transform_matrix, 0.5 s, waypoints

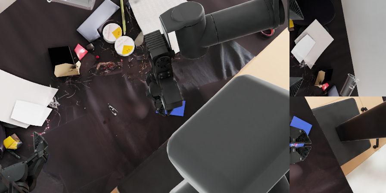R 207 -31 60, -46 18 -87, 37 93 0, 7. L 366 327 204, 76 -22 -60, -25 -97 4, 108. Camera 138 91 1028, 14 -11 -98, -60 -80 0
right matrix: -0.805 0.372 -0.461 0.207 0.323 0.928 0.184 -0.031 0.497 -0.001 -0.868 0.060; gripper: 0.007
left matrix: 0.593 -0.253 0.765 0.366 -0.125 -0.967 -0.224 0.327 0.796 0.037 -0.604 0.204; gripper: 0.108

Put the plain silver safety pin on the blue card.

right matrix: -0.853 0.189 -0.487 0.201 0.165 0.982 0.091 -0.064 0.495 -0.003 -0.869 0.054; gripper: 0.000
